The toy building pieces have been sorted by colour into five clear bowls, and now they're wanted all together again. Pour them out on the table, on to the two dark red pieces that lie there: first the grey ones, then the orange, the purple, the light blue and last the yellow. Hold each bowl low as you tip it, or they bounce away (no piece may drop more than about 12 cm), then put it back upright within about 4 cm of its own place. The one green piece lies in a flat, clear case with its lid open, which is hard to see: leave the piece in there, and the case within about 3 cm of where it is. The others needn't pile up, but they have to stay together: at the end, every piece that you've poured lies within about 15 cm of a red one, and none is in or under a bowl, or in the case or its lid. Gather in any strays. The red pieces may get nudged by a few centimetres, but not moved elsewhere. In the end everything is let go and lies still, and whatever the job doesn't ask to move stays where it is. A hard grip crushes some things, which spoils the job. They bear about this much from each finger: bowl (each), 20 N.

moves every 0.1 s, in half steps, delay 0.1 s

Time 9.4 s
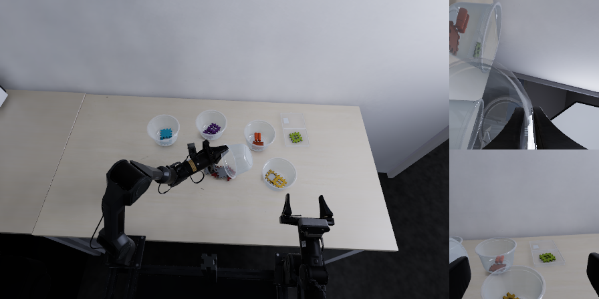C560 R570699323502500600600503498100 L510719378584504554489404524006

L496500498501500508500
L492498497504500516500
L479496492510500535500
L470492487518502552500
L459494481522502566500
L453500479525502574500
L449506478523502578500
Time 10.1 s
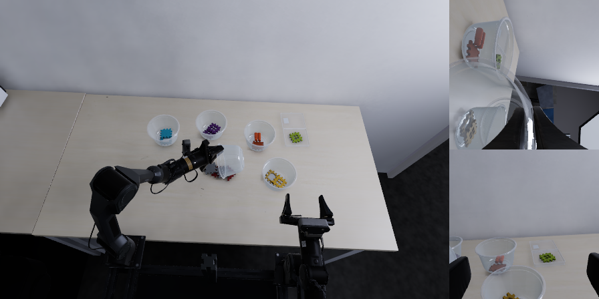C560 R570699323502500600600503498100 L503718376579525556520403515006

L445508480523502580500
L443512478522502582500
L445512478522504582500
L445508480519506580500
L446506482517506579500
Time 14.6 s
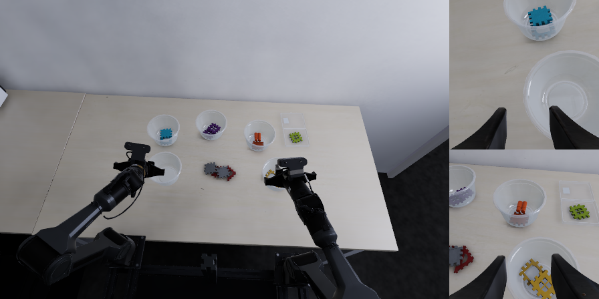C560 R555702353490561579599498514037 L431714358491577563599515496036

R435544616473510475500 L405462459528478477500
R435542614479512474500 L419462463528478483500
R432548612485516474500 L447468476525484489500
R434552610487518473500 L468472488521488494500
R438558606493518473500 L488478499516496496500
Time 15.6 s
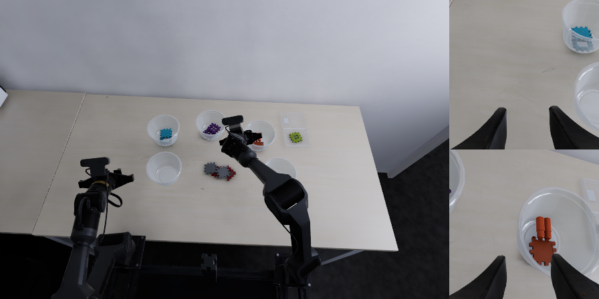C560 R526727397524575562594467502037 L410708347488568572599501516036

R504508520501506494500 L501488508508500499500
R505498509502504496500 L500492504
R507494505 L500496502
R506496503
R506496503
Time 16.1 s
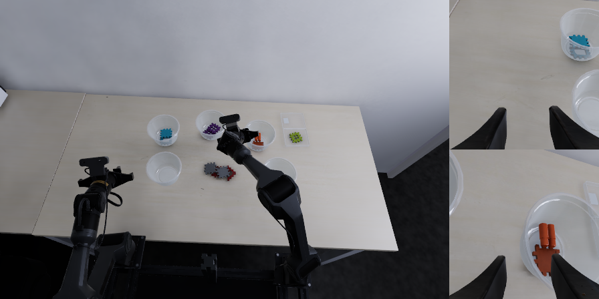C560 R526730401528573562594465500037 L410706348488565575599500516036

R506496501
R506496501
R504498502
hold
hold
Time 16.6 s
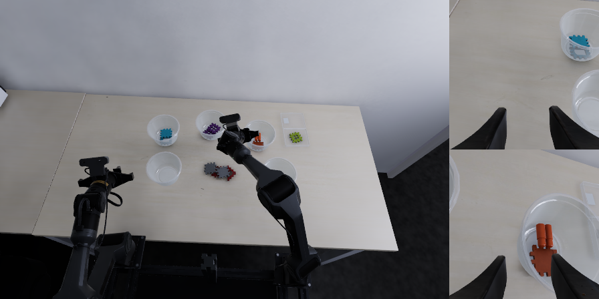C560 R526729401529573562593463500037 L410706348488565575599500516036

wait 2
R505512511
R508524521502502500500
R514542537
R518554548
R520556552
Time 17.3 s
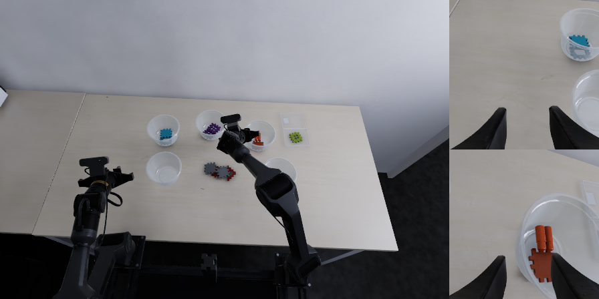C560 R528734404531573561592462498037 L410706348488565575599500516036

R520554552
R515540543
R510528533
R504512520502498502470
R499502512502498502470
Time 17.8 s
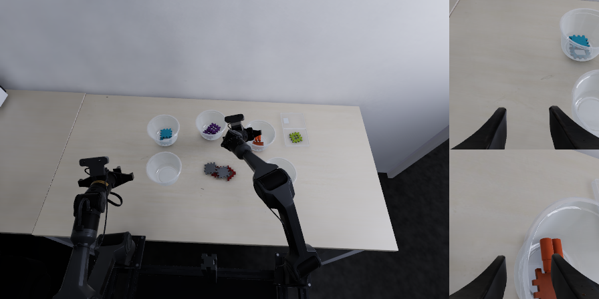C560 R532745412532573561592462497023 L410706348488565575599500516036

R499498508502498502484
R499496506
R499496506
R499496506
R498482502
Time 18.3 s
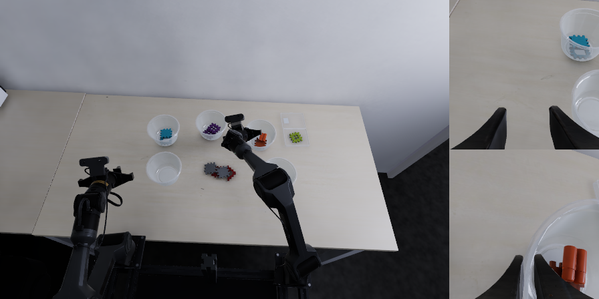C560 R532745413531573561593462497008 L410706348488565575599500516036

R498470500
R498454498
R498438498
R500438496
R501448494
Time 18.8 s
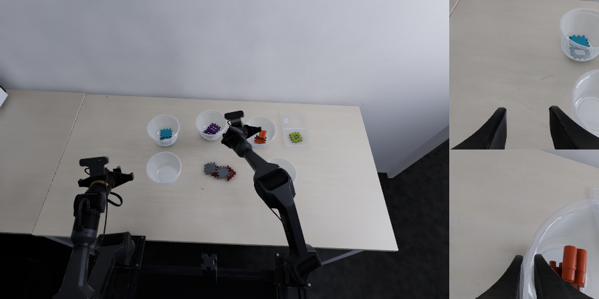C560 R531738414530572563593463498008 L410706348488565575599500516036

R501468494
R501482494
R501488494
R501488494
R501488494
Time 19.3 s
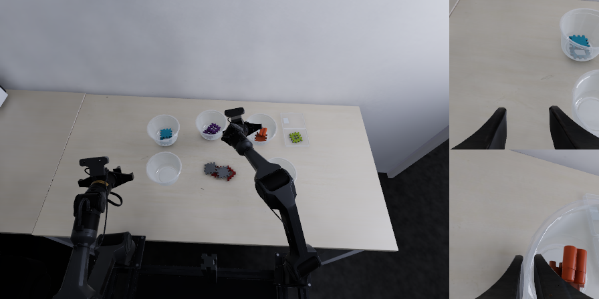C560 R531736414530572562593463498008 L410706348488565575599500516036

R501488494
R502490496
R500494498
hold
hold
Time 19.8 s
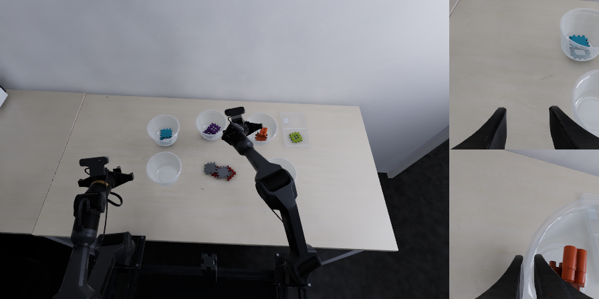C560 R532734413530572562593463498008 L410706348488565575599500516036

hold
hold
R491494495497500508500
R486488487496502515500
R472480471490506531500
R461472460487510544500
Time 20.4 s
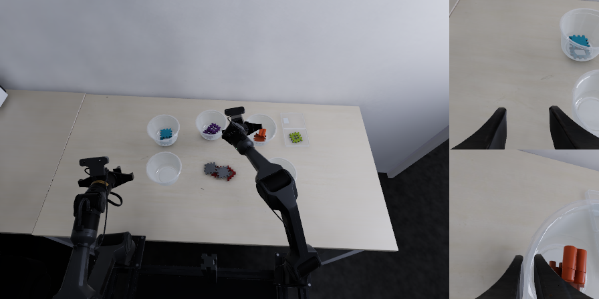C560 R529733411525576560595470498008 L410706348488565575599500516036

R448470450482512556500
R441472446479514563500
R437476443475514565500
R437480441473514565500
R435486441471514566500
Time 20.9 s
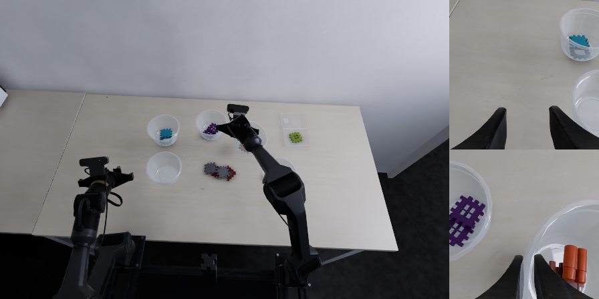C560 R517725400495588547599512488008 L410706348488565575599500516036

R435492443471514566500
R436498447469514566500
R434498451469514566500
R439496461469516566500
R442496464469518566500
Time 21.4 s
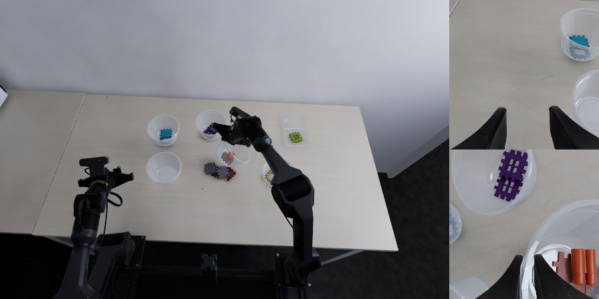C560 R504723389458586529582549471008 L410706348488565575599500516036

R455496473471518564500
R463496480471518562500
R477496491474516557500
R488496497476516555500
R496500500476514551500
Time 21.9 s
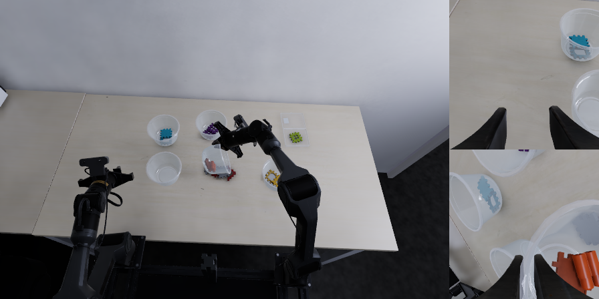C560 R497721384431569520555569453008 L410706348488565575599500516036

R500506502475514547500
R504514502475512545500
R506520499477510543500
R510520501477510543500
R512520503477510543500
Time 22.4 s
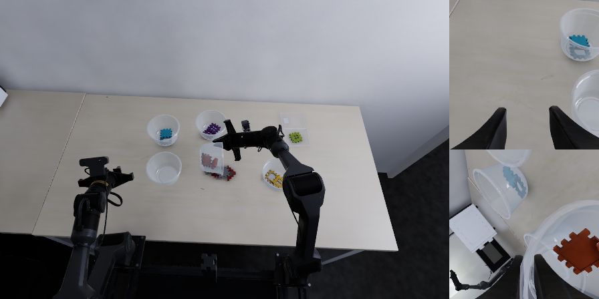C560 R498720385413544520523575438008 L410706348488565575599500516036

R515520504479510543500
R517520504479510543500
R514520502484508534500
R512516501487506528500
R508514499490504515500
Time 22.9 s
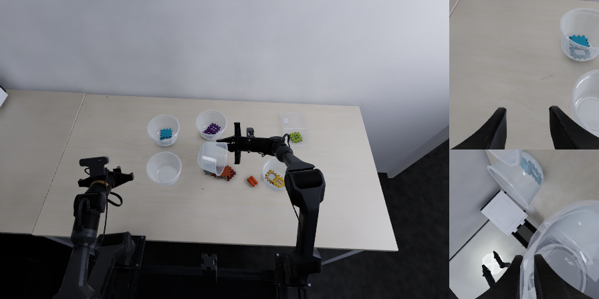C560 R501721386406525522502571430008 L410706348488565575599500516036

R504514498491502509500
R502514498493502505500
R502516496493502505500
R502516496494500503500
R502516496494500503500
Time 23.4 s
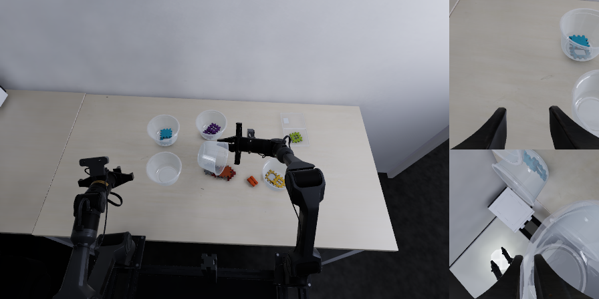C560 R501721386405521523498570429008 L410706348488565575599500516036

R502514498
R502508498
hold
hold
hold
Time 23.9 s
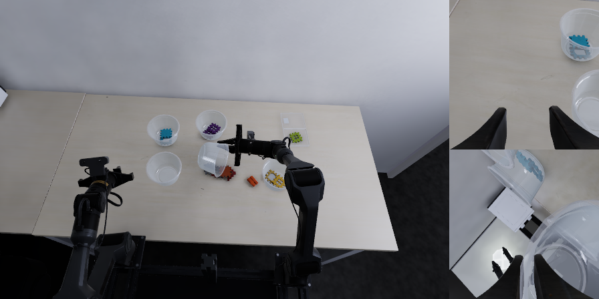C560 R501723386405520523497569427008 L410706348488565575599500516036

hold
R504498504503498494500
R507498505506496485500
R516494512515492470500
R524488519521490455500
R535480526528488444500
R540476530533488436500
R542480531535488434500
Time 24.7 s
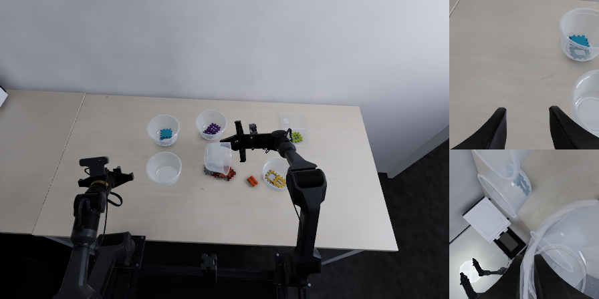C560 R506722388412544517525575438008 L410706348488565575599500516036

R544484533534490432500
R542488533536490431500
R538488534536490431500
R538488536536490431500
R539484540538490431500
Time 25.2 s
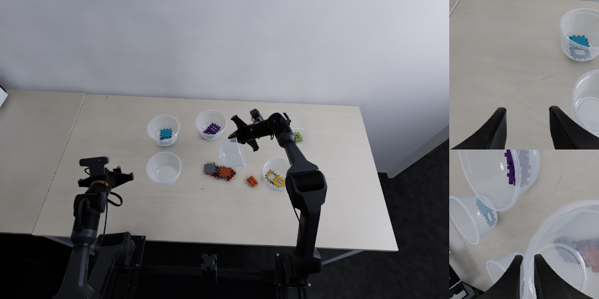C560 R514723393438576520565564459008 L410706348488565575599500516036

R539486544539490433500
R540486548539490433500
R538492550539490433500
R536500552538490431500
R534510552536488431500
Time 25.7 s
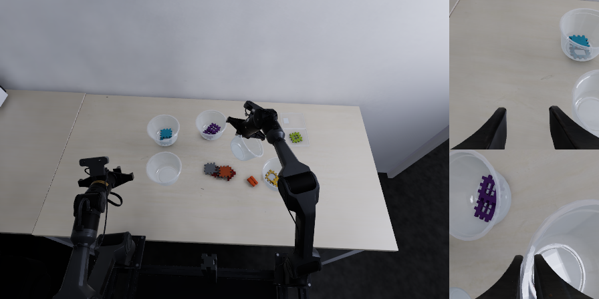C560 R522724399476591533592532479008 L410706348488565575599500516036

R532512555537486433500
R529512557537486433500
R527512559537484433500
R523516560535484436500
R521520558533484438500
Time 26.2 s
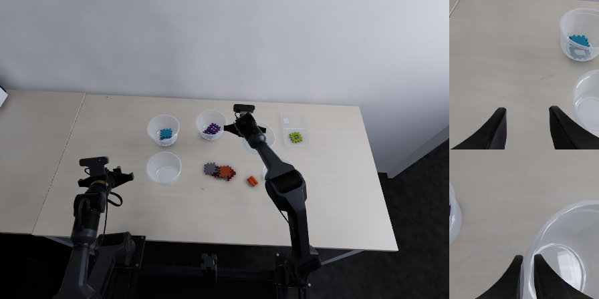C560 R529731405512587547599491492008 L410706348488565575599500516036

R511530547529486452500
R504540538522486465500
R497542527516490482500
R490538519513492492500
R485524514510494499500
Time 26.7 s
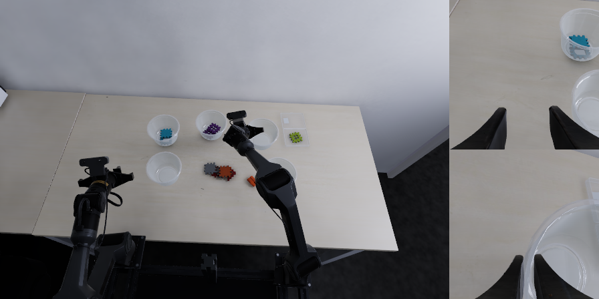C560 R534742411532575558593462497008 L410706348488565575599500516036

R483514514510494501500
R483502512508494503500
R483496512508496503500
R483494510506496503530
R483494510506494501530
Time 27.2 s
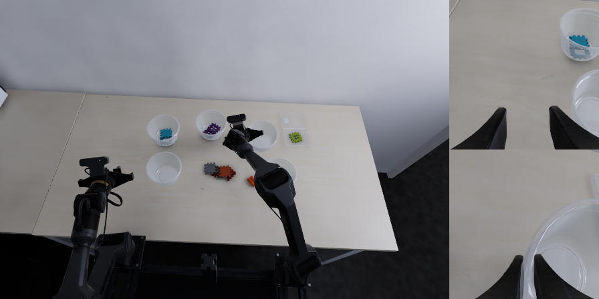C560 R534745412532574559593462497019 L410706348488565575599500516036

R483492510508494501517
R483490510508494501500
R483492510506496503500
R483492510506496503500
R485492510506496503500
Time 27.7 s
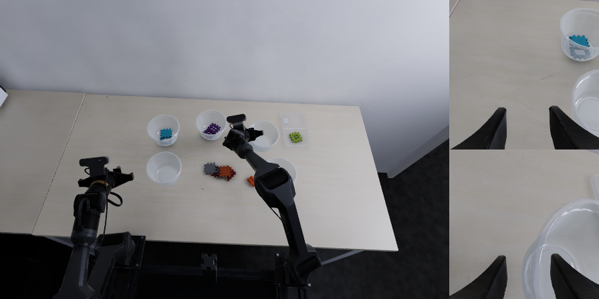C560 R534745412532574560592462497036 L410706348488565575599500516036

R489492507
R494494505
R498496502
hold
hold
